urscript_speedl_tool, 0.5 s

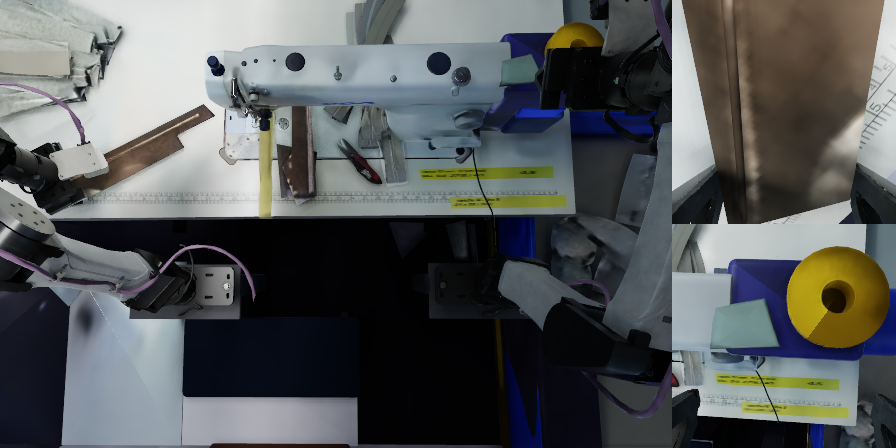R 301 557 251, -3 90 44, 100 3 2, 90. L -522 833 167, 0 100 -2, 47 -2 -88, 64. Camera 853, -2 99 11, 100 2 0

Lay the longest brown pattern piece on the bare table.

speedl(in_tool([0.000, 0.000, 0.000, 0.00, 0.00, 0.00]), a=5) # right
rq_move(0) # right
speedl(in_tool([-0.001, 0.001, 0.005, 0.01, -0.01, 0.00]), a=5) # left
rq_move(84) # left
